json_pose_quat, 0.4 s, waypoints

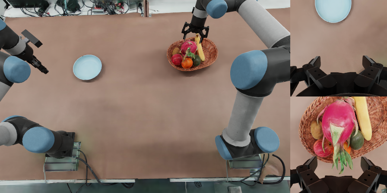R 584 -254 201, -30 8 -95, -28 -96 1, 85. L 333 530 341, 3 0 -100, -64 -77 -2, 85. Camera -101 4 1053, 36 3 -93, 0 -100 -3
{"right": {"position": [0.584, -0.254, 0.201], "rotation": [0.019, -0.978, 0.139, 0.155], "gripper": 0.085}, "left": {"position": [0.333, 0.530, 0.341], "rotation": [0.004, -0.940, 0.340, -0.012], "gripper": 0.085}}

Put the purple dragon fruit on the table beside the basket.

{"right": {"position": [0.557, -0.247, 0.116], "gripper": 0.060}}
